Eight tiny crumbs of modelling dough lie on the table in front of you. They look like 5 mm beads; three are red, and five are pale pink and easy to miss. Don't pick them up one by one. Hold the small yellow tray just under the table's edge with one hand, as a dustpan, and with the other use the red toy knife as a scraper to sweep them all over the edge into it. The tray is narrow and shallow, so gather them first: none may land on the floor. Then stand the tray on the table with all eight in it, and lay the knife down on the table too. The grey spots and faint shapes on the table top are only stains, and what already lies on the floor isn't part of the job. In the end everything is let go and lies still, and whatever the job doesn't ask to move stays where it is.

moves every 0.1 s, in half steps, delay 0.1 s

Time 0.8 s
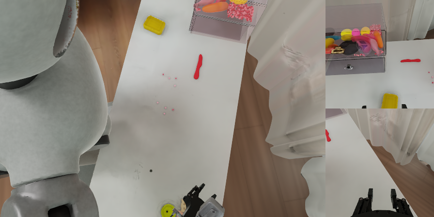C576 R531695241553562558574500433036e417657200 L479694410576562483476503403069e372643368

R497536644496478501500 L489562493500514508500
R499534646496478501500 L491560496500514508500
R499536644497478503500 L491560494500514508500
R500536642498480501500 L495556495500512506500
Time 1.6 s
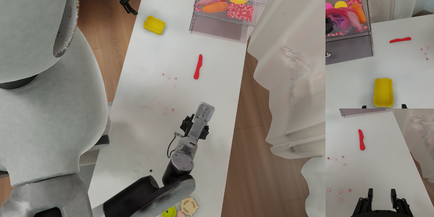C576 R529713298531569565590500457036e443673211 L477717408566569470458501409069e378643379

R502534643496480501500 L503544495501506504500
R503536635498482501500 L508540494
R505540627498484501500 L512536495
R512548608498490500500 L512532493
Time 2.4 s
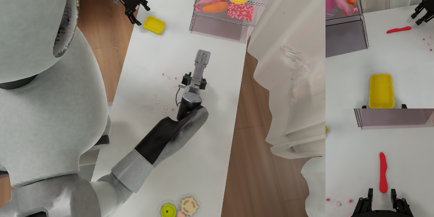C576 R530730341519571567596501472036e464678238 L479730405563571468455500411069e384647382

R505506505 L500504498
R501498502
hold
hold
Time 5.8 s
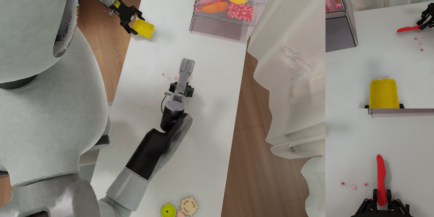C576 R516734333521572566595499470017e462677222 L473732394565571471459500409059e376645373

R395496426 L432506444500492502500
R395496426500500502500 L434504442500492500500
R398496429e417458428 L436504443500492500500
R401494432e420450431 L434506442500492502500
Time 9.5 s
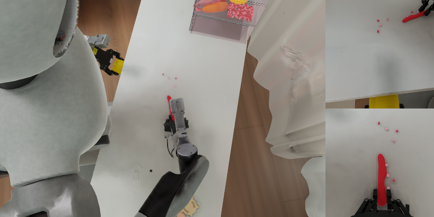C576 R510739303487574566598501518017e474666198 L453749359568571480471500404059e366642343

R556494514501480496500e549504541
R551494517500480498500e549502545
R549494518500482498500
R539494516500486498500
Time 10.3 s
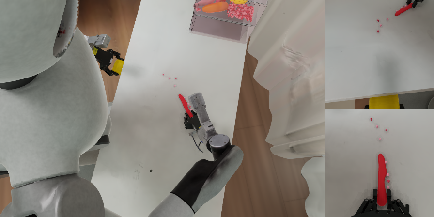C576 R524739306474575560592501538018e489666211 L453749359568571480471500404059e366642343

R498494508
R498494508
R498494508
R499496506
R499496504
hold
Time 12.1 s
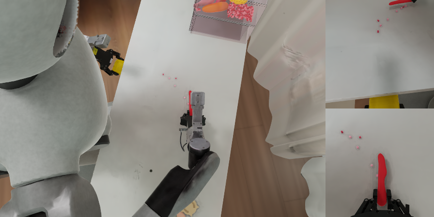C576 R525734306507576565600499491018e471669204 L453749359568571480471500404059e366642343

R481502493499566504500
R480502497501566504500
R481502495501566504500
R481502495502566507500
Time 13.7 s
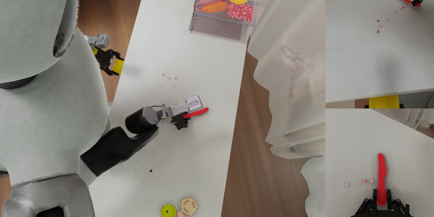C576 R522737303560577521531501405017e426672235 L453749358568571480471500404059e366642343

R491508520498486500500e532514469
R488504532498480500500e545516462
R487504536496476499500
R482504541498474500500
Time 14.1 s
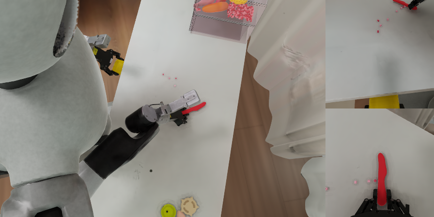C576 R520738308558577527541501409017e432674230 L453749359568571480471500404059e366642343

R479504542500474500500
R478504538498474500500e548510475
R476504537498474500500e551510476
R479504534496472499500
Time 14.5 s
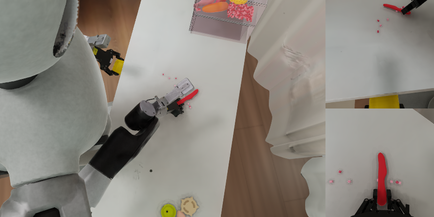C576 R515738318552577537557501418017e438676227 L453749359568571480471500404059e366642343

R475504535498474501500
R473504534498474500500
R469504532498474500500
R468506529496474499500
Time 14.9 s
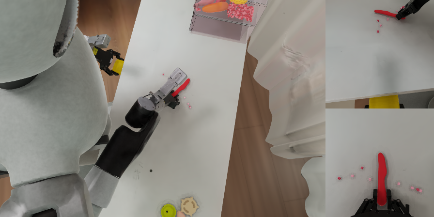C576 R509738326544577546572501431017e446677225 L453749359568571480471500404059e366642343

R468504529496474499500
R465504526498474500500
R465504524498476500500
R464506522498476500500
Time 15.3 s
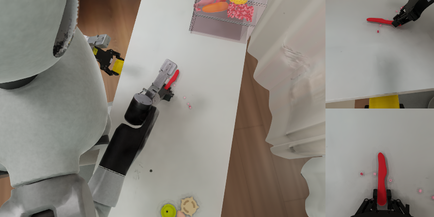C576 R502738333534577553584501445018e452677224 L453749359568571480471500404059e366642343

R461504523498474500500e543500492
R460506519498474500500e545498493
R463506517499474498500
R459506515496474499500
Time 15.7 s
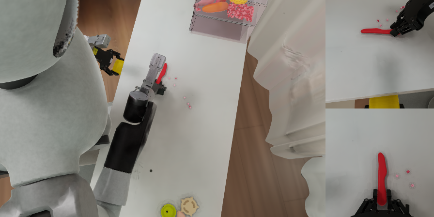C576 R493738338524577559592501462018e459677223 L453749359568571480471500404059e366642343

R460504513496474499500
R460504511499474498500
R459506508499474498500
R457506506498476500500
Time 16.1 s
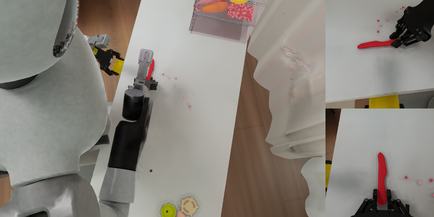C576 R485738341514578561597500478018e465677223 L453749359568571480471500404059e366642343

R457504506498476500500
R460506502498476500500
R463506501499478498500
R471504499499482498500
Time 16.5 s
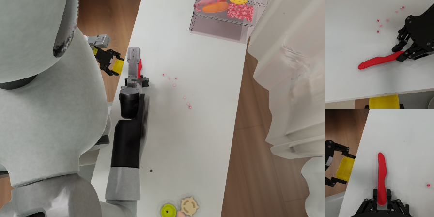C576 R474738344501578563600501497018e470676224 L453749359568571480471500404059e366642343

R478504499498486500500
R492504498498494500500
R501504496
R501504496
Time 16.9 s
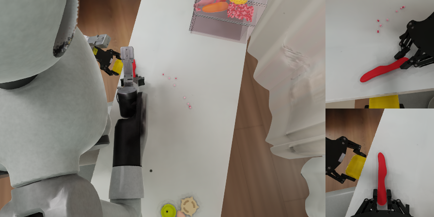C576 R470738344496578562600500505018e473676224 L453749359568571480471500404059e366642343

R501504496
R501504496
R501504496
R501504496
R500504498
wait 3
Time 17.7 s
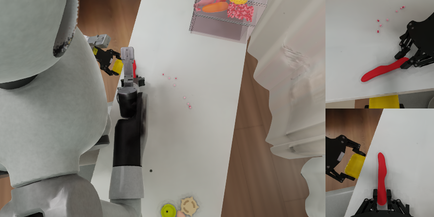C576 R470739343497578562600500505018e473676224 L453749359568571480471500404059e366642343

hold
R507480496500504500500
R516460494500508500500
R557466477502536500500
R595484460502560500500
R602498439499570504500
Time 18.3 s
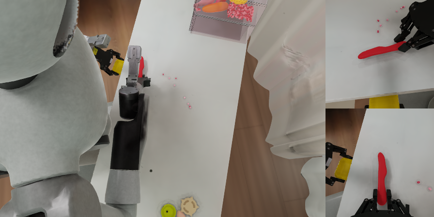C576 R480733340509578562599498487018e468676222 L453749359568571480471500404059e366642343

R605498435501574504500
R596498427501576504500
R591500417501576504500
R582502409503574505500
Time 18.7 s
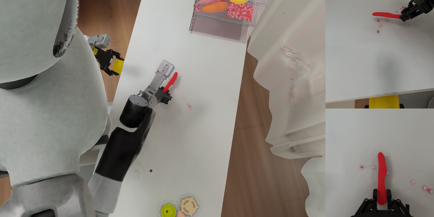C576 R503733325540579548578498438018e448677221 L453749359568571480471500404059e366642343

R580502401503574505500
R565508413501564504500
R553514429501552502500
R526528463501528502500
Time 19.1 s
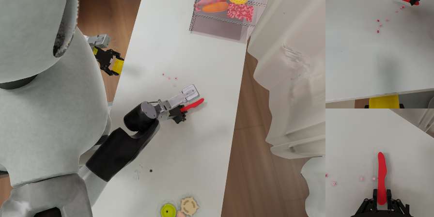C576 R519734307557579524540499409018e435675227 L453749359568571480471500404059e366642343

R505536487501510502500
R498528500e525506483
R502518500e530508479
R506506500
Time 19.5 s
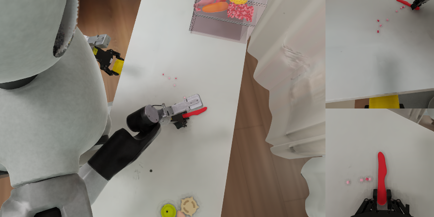C576 R521739304557580520532501405018e434675229 L453749359568571480471500404059e366642343

hold
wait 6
R497500497
R494496499498498501500
R491496510497490503500
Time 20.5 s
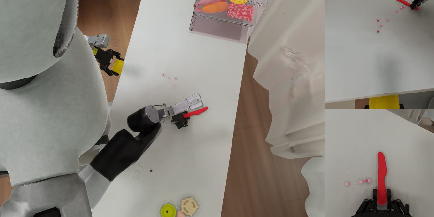C576 R521739304558579520533500405018e437675227 L453749359568571480471500404059e366642343

R487496526499484504500e529506484
R486496538501478502500e539508483
R487496542500474498500
R484498546500474498500
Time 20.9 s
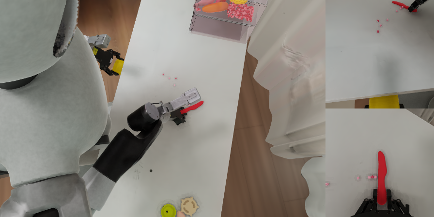C576 R518739309553581526544500410018e441676225 L453749359568571480471500404059e366642343

R482498547500474500500
R481496545500474500500
R477496544500472498500
R475496541500474498500
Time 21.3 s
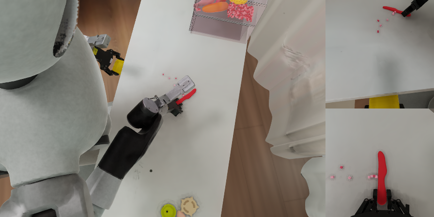C576 R513739318546581536560501420018e447677224 L453749359568571480471500404059e366642343

R476498537498474500500
R482496531500480500500e536502497
R488496522500486498500
R497496512500492498500
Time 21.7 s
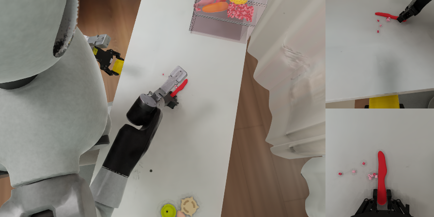C576 R508739325540581542572501431018e453678223 L453749359568571480471500404059e366642343

R500496506
hold
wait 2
R491498510500494500500
R481498518500488500500
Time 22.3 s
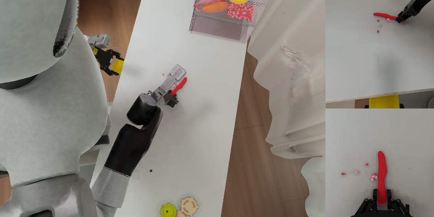C576 R508739326539581544574500433018e455678223 L453749359568571480471500404059e366642343

R473500526500480500500
R468500531500476498500
R466500531499474498500
R462500530498472500500
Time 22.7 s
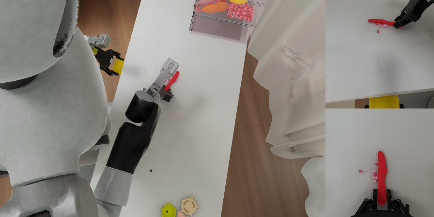C576 R502739331533581548582501443018e458678223 L453749359568571480471500404059e366642343

R462498528500472500500
R461498523500474498500
R460500521499474498500
R456500520498472500500
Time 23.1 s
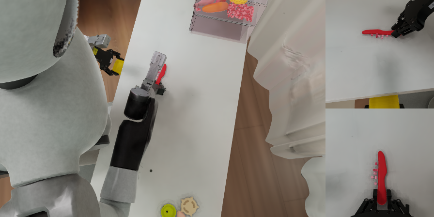C576 R492739337522581554593501462018e466677224 L453749359568571480471500404059e366642343

R456500518500472498500
R457500516500472498500
R455500514498472500500
R458498512499474498500
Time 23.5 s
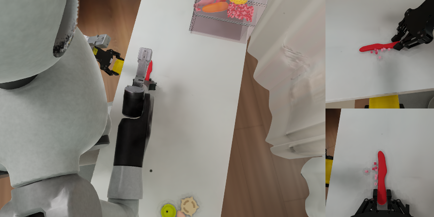C576 R482739341510581557598501482018e472676224 L453749359568571480471500404059e366642343

R456498510500474498500
R455500507500474500500
R468500504500480498500
R478498505500486498500
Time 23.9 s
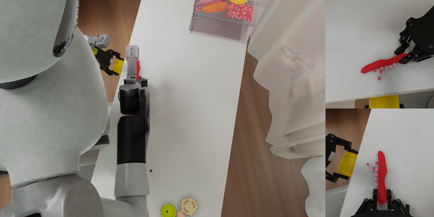C576 R473739342500582558600501500018e477675226 L453749359568571480471500404059e366642343

R489498503500492500500
R498498501
hold
hold
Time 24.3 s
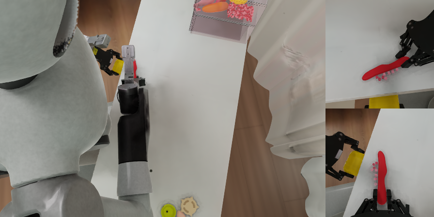C576 R471739343497582557600500505018e479674227 L453749359568571480471500404059e366642343

hold
R493500502500496500500 L500500498
R485500500500494500500 L503500495
R485498500500492498500 L505500495
R484498500500492500500 L505500495
R483498502500492500500 L503500495
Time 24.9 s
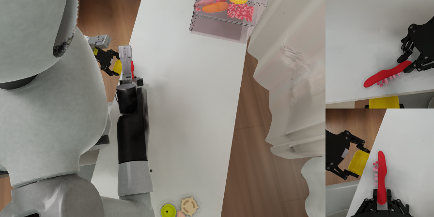C576 R468739342495582557600500509018e480674227 L453749358568571480471500404059e366642343

R483498502502494500500 L504500493
R485498502502494500500 L501500494
R489498501 L501500496
R492498500500496498500 L494500492e494492509
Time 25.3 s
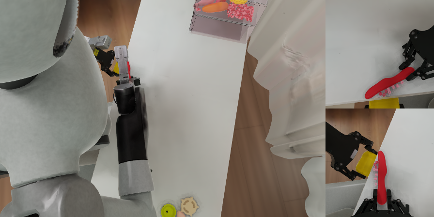C576 R465740342492582557599500513018e481673227 L454749357568571480471500404059e366642342

R490498500500494500500 L486500488e492488508
R489498501 L481502485
R491498502500496498500 L483502487
R487498501500494498500 L481502487
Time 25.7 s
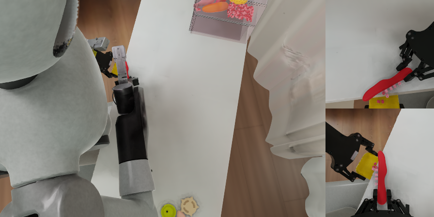C576 R463739342490582556599500516018e482673227 L452749356568570480471501404059e365640343

R488498499 L481502487
R490498500500496500500 L481502485
R490498500500496500500 L481502487
R490498500500494500500 L481502487
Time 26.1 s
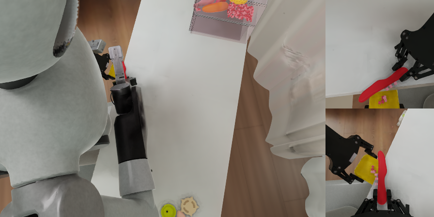C576 R461739342489582556598500519018e483673228 L449749353568570480471501404059e364639342

R487498501 L481502487
R489498501500496500500 L483502487e492486508
R490498500500496500500e512496503 L484502488e493488511
R490498500502494500500 L488502491
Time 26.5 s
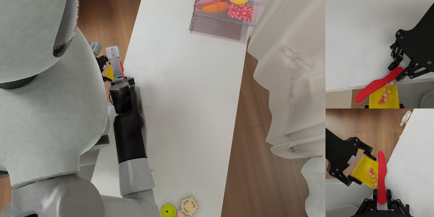C576 R459739341487582555598500522018e483673228 L446749352568570480472501404059e364637341

R492498500 L493502494
R496498499
hold
hold
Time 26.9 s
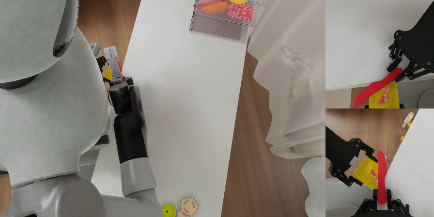C576 R458739341486582556597500525018e485672228 L445749351568571480471500404059e363636342

hold
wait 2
R506494500 L482500508
R513486497 L461500517
R525480492 L454486526
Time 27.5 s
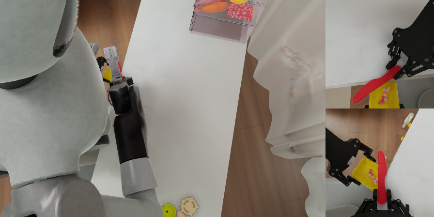C576 R458738341486582556597500525018e485672228 L443749351568570480471500404059e363635343

R534476486 L462470530
R538484472 L484446531
R534492461 L500432531
R532498454 L527438525
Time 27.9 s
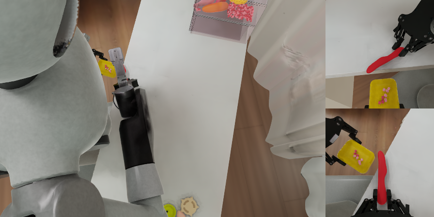C576 R463735337486582556597500525018e489669223 L437741357568571480471500404059e360629344

R532500452 L545450519
R532500452 L572472510e506518493
R532500452 L586490503e514544493
R532500454 L599496500
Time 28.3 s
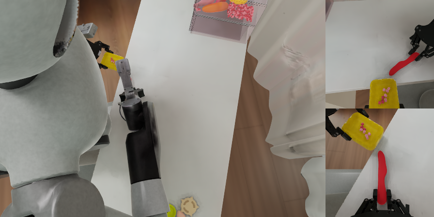C576 R469735327486582556597500525018e492665214 L447734360567572480471500404059e359627346

R530502456 L598496496
R523508467502500500500 L598496496
R518514476 L597494498
R512516486 L575506498
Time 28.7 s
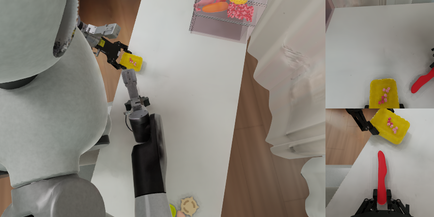C576 R473736320485581557597500525018e493662207 L465734359567572480472500404059e364638347

R506516493 L554516499
R500514498 L524524502
R500514500 L510522502
R500510502 L502512500
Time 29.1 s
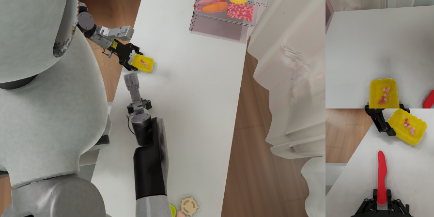C576 R475738318486581557597500525018e493661206 L474737359568571480471500404059e369645349

R498504501e490506500
Re490506500
hold
hold
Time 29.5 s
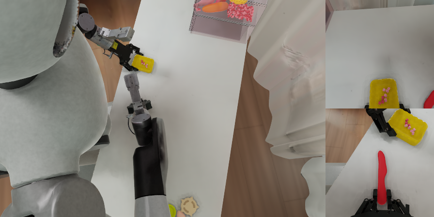C576 R475739318485581557597500525018e492662206 L474738359568570480471500404059e369646349

hold
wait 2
R500500500500500500517 L500502500500498500514
R500500500500500500517 L500500500500498500511
R500498500500500500512 L500498500500498500508
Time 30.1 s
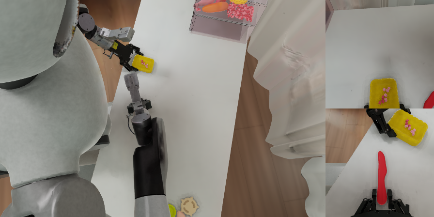C576 R475739319485581557597500525026e492662206 L474738359568571480472500404064e369646349

hold
hold
hold
R499486498 L496482501
R500474498 L489468503
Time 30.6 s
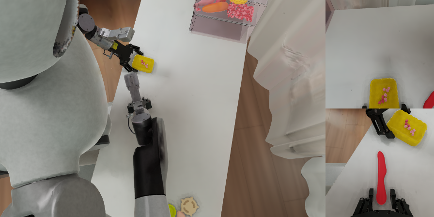C576 R475739319485581556597500525033e492662205 L474738359568571481472500404069e369645348

R504456493 L480454507
R510442486 L473444510
R511438482 L464436512
R511440480 L458434512
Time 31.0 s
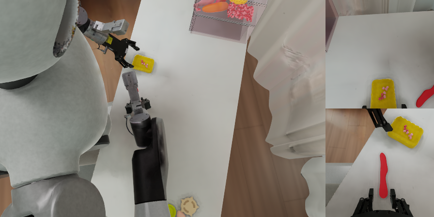C576 R474730316485581556597501525033e493659202 L470728360568570481473500404069e364638347

R510454484 L465448510
R511466488 L475464508
R508482494 L489482503
R506492500 L496494501
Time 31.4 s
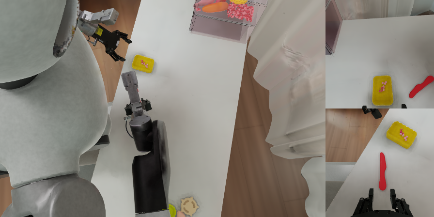C576 R475722313485581556597501525033e494656198 L464718362568571481472500404069e360629346

R504496501
R504496501
R504496501
R504498501
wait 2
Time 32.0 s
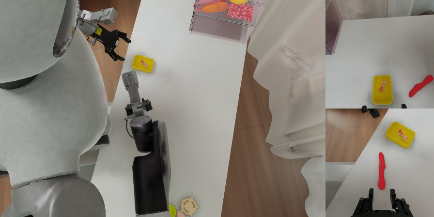C576 R476721313485581556597500525033e494656198 L464718362568571481472500404069e360628346

hold
hold
hold
hold
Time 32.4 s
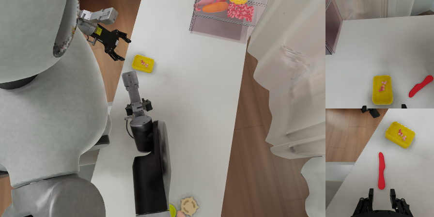C576 R476721313485581556597500525033e494656198 L464718362568571481472500404069e360628346

hold
hold
hold
hold
